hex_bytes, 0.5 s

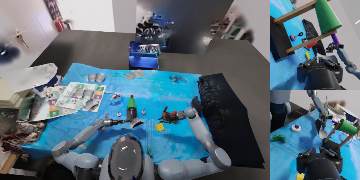R 243 1054 470, -82 58 1, -24 -35 91, 15. L -7 1110 491, 99 5 12, 9 -92 -39, 7. Camera 1242, 2 79 62, 100 -3 0

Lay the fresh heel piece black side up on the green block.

8D58FC9108DE7D66E5DE384582A92078B7E3712FFF
